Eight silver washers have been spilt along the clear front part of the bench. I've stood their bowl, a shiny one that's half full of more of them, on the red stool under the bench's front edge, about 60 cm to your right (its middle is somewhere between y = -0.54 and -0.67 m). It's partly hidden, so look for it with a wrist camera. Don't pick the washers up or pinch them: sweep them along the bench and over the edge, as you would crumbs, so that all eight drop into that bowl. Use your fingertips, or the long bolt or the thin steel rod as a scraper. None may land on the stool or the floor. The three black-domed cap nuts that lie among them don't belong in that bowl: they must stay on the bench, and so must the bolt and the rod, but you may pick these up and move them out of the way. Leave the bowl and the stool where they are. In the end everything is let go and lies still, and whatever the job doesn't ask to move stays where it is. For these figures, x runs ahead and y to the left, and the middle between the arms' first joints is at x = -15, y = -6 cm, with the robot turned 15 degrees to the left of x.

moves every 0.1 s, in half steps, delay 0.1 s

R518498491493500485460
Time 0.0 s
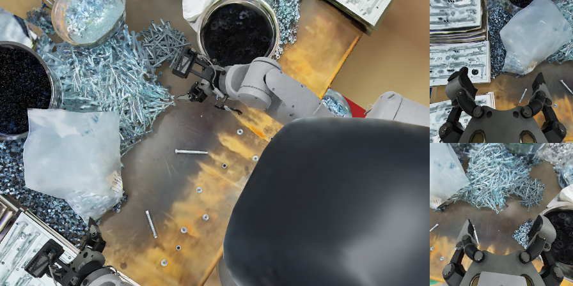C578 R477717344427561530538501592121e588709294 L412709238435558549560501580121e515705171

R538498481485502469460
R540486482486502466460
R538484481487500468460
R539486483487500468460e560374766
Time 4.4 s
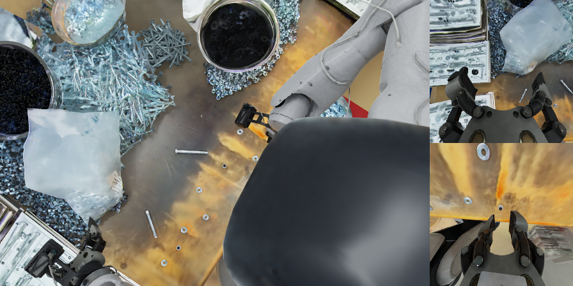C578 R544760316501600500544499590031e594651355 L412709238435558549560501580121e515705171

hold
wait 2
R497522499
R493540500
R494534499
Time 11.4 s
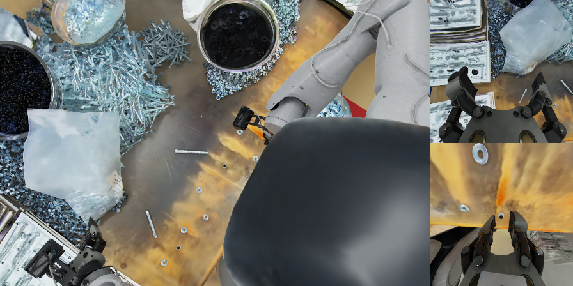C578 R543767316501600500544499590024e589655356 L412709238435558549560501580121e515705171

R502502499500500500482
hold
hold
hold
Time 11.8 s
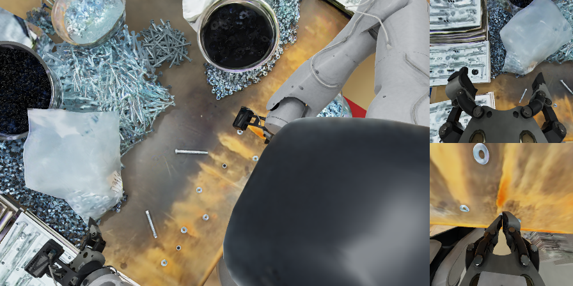C578 R543768316501600500544500590000e590654356 L412709238435558549560501580121e515705171

R500472500
R500444500
R497456499
R497484499
hold
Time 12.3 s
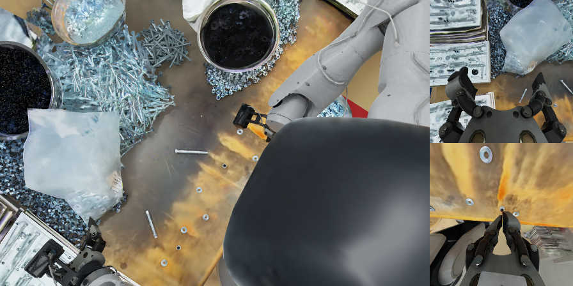C578 R543761316501600500544500590000e593651356 L412709238435558549560501580121e515705171

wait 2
R500498500500500500530
R500498500500500500530
R500500500500500500523
R500500500500500500506
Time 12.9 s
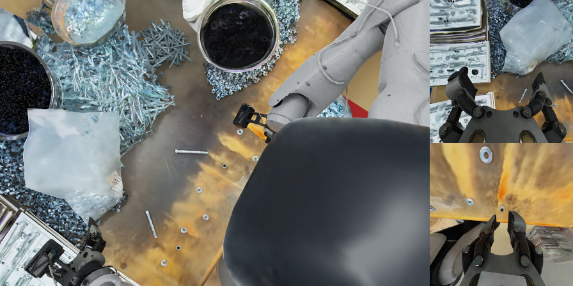C578 R543761316501600500544500590026e593651356 L412709238435558549560501580121e515705171

hold
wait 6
R502522499
R502540499
R503536498
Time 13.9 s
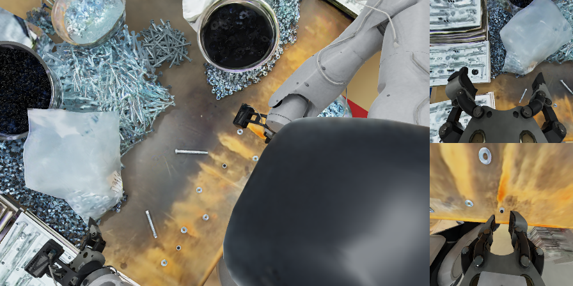C578 R543763316500600500545500589029e592652356 L412709238435558549560501580121e515705171

R501522497
R499514498
R497508499500498500471
R497504499500498500471
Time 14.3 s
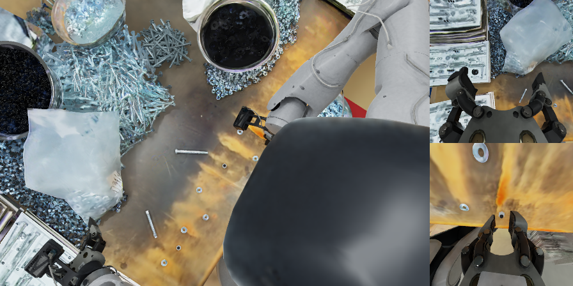C578 R543767316501600500544500590024e590654356 L412709238435558549560501580121e515705171

R499502498500500500482
hold
hold
hold
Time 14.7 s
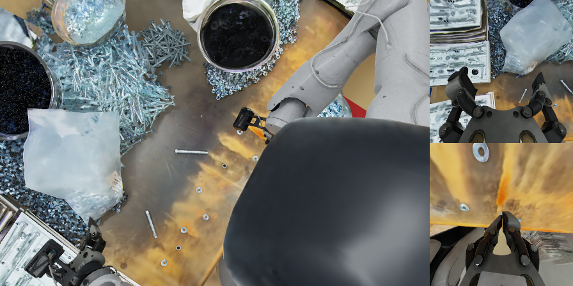C578 R543767315501600500544500590000e590654356 L412709238435558549560501580121e515705171

R498472501
R498444501
R497456502
R498484501
hold
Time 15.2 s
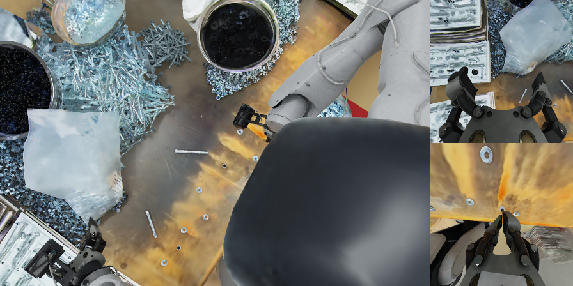C578 R543761315501600500544500590000e592652356 L412709238435558549560501580121e515705171

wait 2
R502500499500500500530
R500500500500500500530
R500500500500500500523
R500500500500500500506
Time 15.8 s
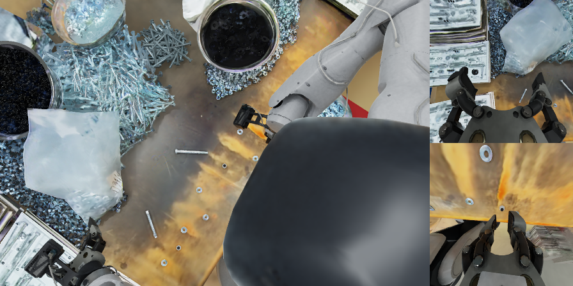C578 R543761315501600500544500590026e593652356 L412709238435558549560501580121e515705171

hold
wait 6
R500522500
R500540500
R503536498
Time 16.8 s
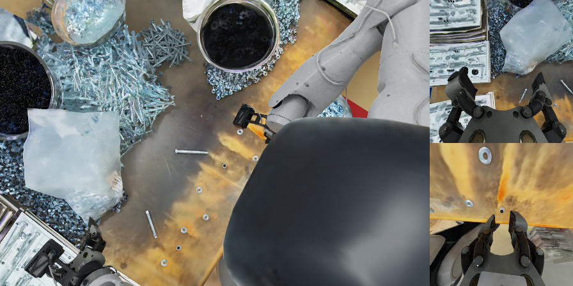C578 R543763316500600500544499590029e592652356 L412709238435558549560501580121e515705171

R501522497
R499514498
R499508498500500500471
R499504498500500500471
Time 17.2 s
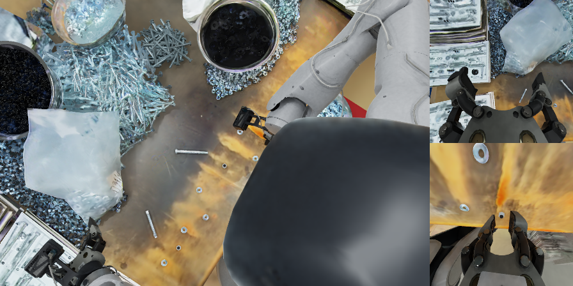C578 R543767316501600500544499590024e589654356 L412709238435558549560501580121e515705171

R500502500498500501482
hold
hold
hold
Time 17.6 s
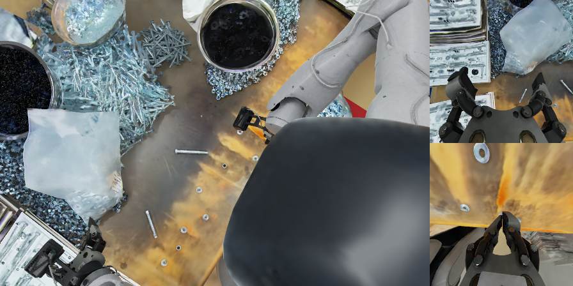C578 R543767315500600500544500590000e590654356 L412709238435558549560501580121e515705171

R500472500
R500444500
R494456499
R496484500
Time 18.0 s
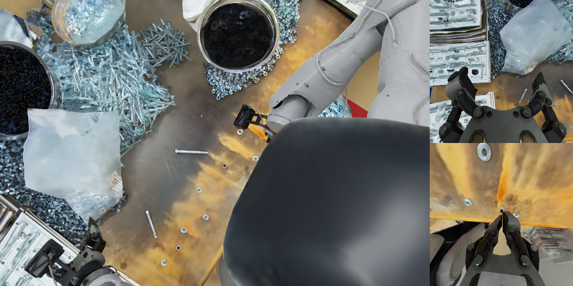C578 R543762315501600500544500590000e592652356 L412709238435558549560501580121e515705171

hold
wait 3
R502500499500500500530
R500500500500500500530
R500500500500500500523
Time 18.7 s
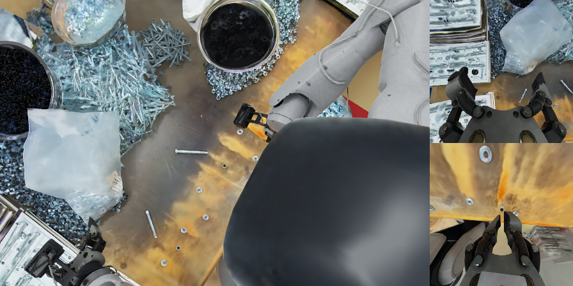C578 R543761316500600500544500590015e593651356 L412709238435558549560501580121e515705171

R500500500500500500506
hold
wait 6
R500522500
R500540500
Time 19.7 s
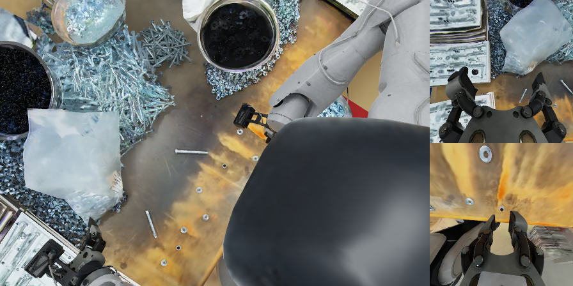C578 R543761316500600500545500590029e593652356 L412709238435558549560501580121e515705171

R503538498
R501522497
R499514498
R499508498500498500471
